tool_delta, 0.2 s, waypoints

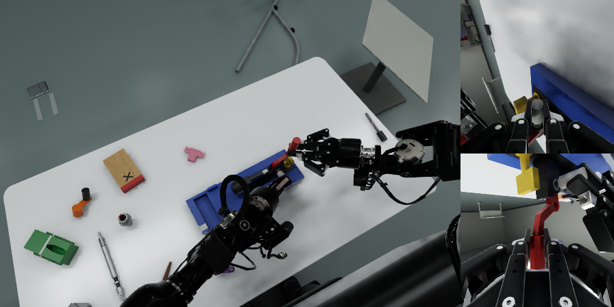R 166 718 369, -93 29 22, -25 -8 -97, 19. L 145 787 312, 50 55 67, -52 81 -27, 16. Camera 847, 0 89 45, 100 0 0

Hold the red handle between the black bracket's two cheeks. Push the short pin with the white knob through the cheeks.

R500499499500500500481 L500500500500500500484
